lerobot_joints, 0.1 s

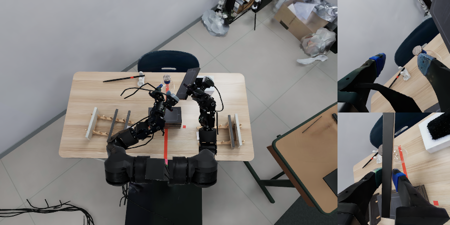R joints 31 15 -3 93 44 -35 -69, 430 -132 281, 71 31 -63, -23 -74 -63, 13. L joints -37 -17 58 104 19 13 60, 400 -2 323, 97 -17 -20, -26 -63 -73, 52. Camera -37 -37 1210, 33 1 -94, 1 -100 -1
{"right_j1.pos": 31.3, "right_j2.pos": 15.1, "right_j3.pos": -2.8, "right_j4.pos": 92.9, "right_j5.pos": 44.3, "right_j6.pos": -34.8, "right_j7.pos": -69.4, "right_grip.pos": 14, "left_j1.pos": -36.9, "left_j2.pos": -16.6, "left_j3.pos": 58.2, "left_j4.pos": 104.4, "left_j5.pos": 18.7, "left_j6.pos": 12.8, "left_j7.pos": 59.5, "left_grip.pos": 54}

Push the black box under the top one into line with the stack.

{"right_j1.pos": 33.9, "right_j2.pos": 11.8, "right_j3.pos": -0.8, "right_j4.pos": 89.7, "right_j5.pos": 43.1, "right_j6.pos": -34.8, "right_j7.pos": -68.7, "right_grip.pos": 0, "left_j1.pos": -37.0, "left_j2.pos": -16.0, "left_j3.pos": 58.3, "left_j4.pos": 104.1, "left_j5.pos": 19.0, "left_j6.pos": 13.3, "left_j7.pos": 59.2, "left_grip.pos": 55}
